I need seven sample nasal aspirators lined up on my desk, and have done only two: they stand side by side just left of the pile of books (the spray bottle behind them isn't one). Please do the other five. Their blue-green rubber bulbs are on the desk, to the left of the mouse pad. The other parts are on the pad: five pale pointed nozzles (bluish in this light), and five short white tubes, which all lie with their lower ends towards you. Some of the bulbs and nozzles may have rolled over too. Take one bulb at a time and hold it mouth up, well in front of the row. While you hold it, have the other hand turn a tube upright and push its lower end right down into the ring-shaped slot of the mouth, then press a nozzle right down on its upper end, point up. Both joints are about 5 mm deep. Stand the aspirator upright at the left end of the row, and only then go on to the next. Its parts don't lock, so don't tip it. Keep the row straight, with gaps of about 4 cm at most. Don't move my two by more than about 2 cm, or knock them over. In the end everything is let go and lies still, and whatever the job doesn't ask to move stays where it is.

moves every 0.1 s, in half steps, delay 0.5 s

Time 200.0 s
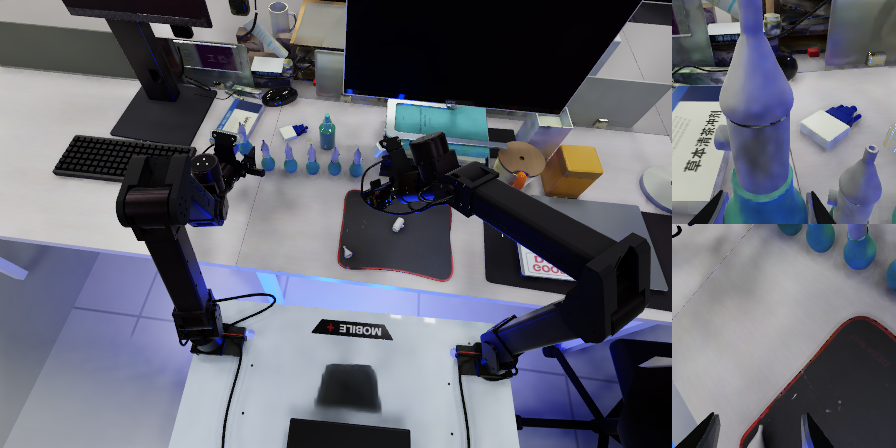C560 R519667359437569536574538555041 L441685413527518595596500473038

R507512502486520496500 L494520500
R505508503489518497500 L496512499
R505508503491516497500 L496508499
R505510503491516497500 L495510497
R505508503491514499500 L496510499
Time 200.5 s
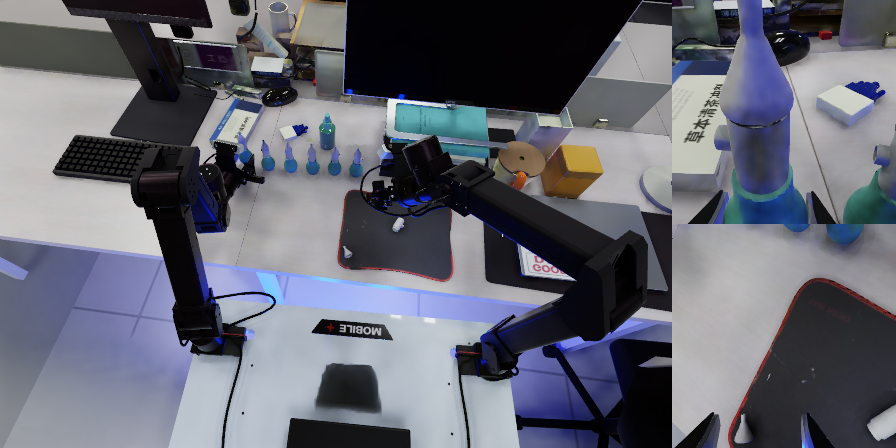C560 R524672359452579539587537532041 L439695414526517595597500474038

R499504503494510500500 L496508499
R499504503494510500500 L495508497
R501504502494512500500 L495508497
R501504502494510500500 L496508499
R497502503496508501500 L496508499
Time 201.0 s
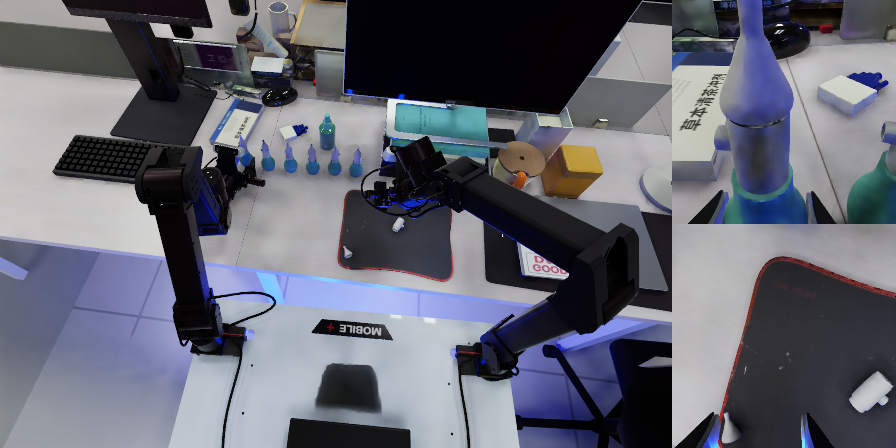C560 R527675359463585537593533516041 L439697415526516595597501474038

R495500504 L495506497
R493498504 L495506497
R492496503 L495504497
R492496503 L495506497
R492496503 L495506497
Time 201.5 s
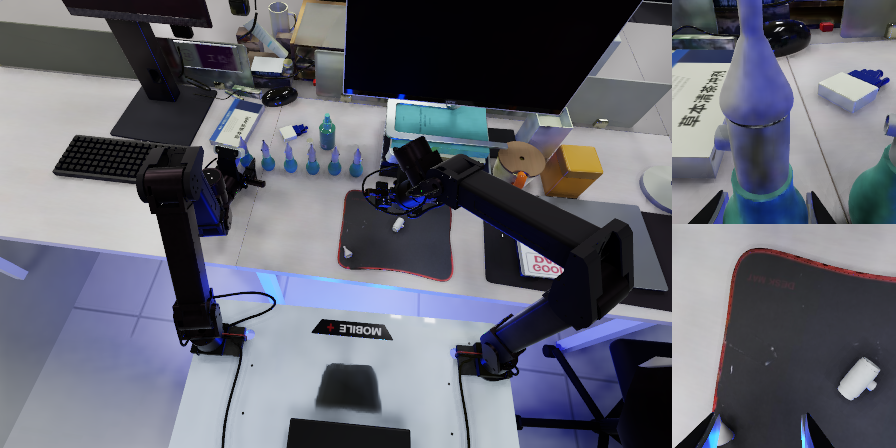C560 R529677359469588535595531507041 L439698415526516595597501474038

R492496503 L495506497
R492496503 L495506497
R492496503 L495506497
R493496504 L495504497
R495498504 L496502499
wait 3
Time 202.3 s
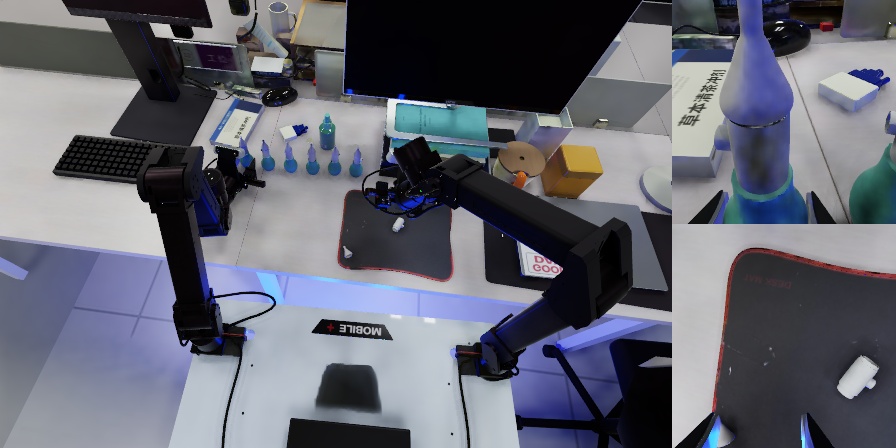C560 R529677359469588535595531505041 L439698415526516595597500474038

R504506499495506497500 L498502501498498501518
R510510499490514495500 L498500501498498501518
R514514498487518492500 L494492481498500501515
R518516498488518489500 L489484461
R518516496489518491500 L487462454496500501500
R518514496489518491500 L486448452494500502500
